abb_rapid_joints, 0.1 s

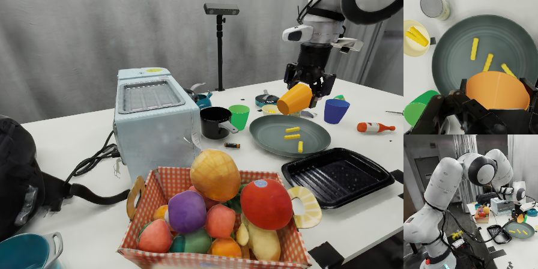R joints -33 40 31 -101 -30 136 -63, 666 -59 139, 4 -2 -100, -97 23 -4, 77. Camera 413 530 380, 67 -53 -52, -63 -77 -4
MoveAbsJ [-33.1,39.8,31.4,-101.1,-29.7,135.9,-62.6], vmax, fine, tool0;
g_MoveTo 77.0;

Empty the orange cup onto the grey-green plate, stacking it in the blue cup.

MoveAbsJ [-22.4,37.5,21.5,-97.2,-42.9,124.7,-54.0], vmax, fine, tool0;
g_MoveTo 37.2;
